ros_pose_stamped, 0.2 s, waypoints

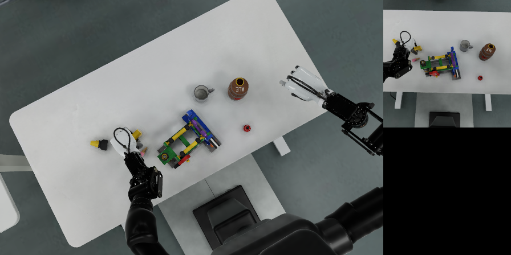R 408 -352 253, 4 38 -93, 93 32 17, 35, tips -67 130 180, -66 179 195, -65 125 143, -84 131 131, -103 137 120. L 550 191 22, 15 -43 -89, 96 29 2, 25, tips 38 114 195, 42 172 210, 45 124 155, 66 127 146, 87 134 139. Camera 343 54 1395, 9 -5 -99, -48 -88 0
right_pose: {position: {x: 0.4076, y: -0.3517, z: 0.2534}, orientation: {x: -0.558, y: -0.807, z: -0.170, w: 0.092}}
right_gripper: {position: 0.0350}
right_thumb: {thumb_x: -0.0674, thumb_y: 0.1304, thumb_z: 0.1804}
right_index: {index_x: -0.0663, index_y: 0.1793, index_z: 0.1953}
right_middle: {middle_x: -0.0653, middle_y: 0.1250, middle_z: 0.1426}
right_ring: {ring_x: -0.0839, ring_y: 0.1311, ring_z: 0.1307}
right_little: {little_x: -0.1026, little_y: 0.1373, little_z: 0.1196}
left_pose: {position: {x: 0.5498, y: 0.1912, z: 0.0220}, orientation: {x: 0.581, y: 0.780, z: -0.131, w: 0.194}}
left_gripper: {position: 0.0247}
left_thumb: {thumb_x: 0.0384, thumb_y: 0.1141, thumb_z: 0.1949}
left_index: {index_x: 0.0416, index_y: 0.1725, index_z: 0.2095}
left_middle: {middle_x: 0.0455, middle_y: 0.1242, middle_z: 0.1545}
left_ring: {ring_x: 0.0663, ring_y: 0.1272, ring_z: 0.1456}
left_little: {little_x: 0.0868, little_y: 0.1339, little_z: 0.1393}

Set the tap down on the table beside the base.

right_gripper: {position: 0.0406}
right_thumb: {thumb_x: -0.0673, thumb_y: 0.1312, thumb_z: 0.1801}
right_index: {index_x: -0.0663, index_y: 0.1792, index_z: 0.1953}
left_pose: {position: {x: 0.5498, y: 0.1911, z: 0.0220}, orientation: {x: 0.581, y: 0.780, z: -0.132, w: 0.194}}
left_gripper: {position: 0.0410}
left_thumb: {thumb_x: 0.0383, thumb_y: 0.1111, thumb_z: 0.1951}
left_index: {index_x: 0.0412, index_y: 0.1769, index_z: 0.2098}
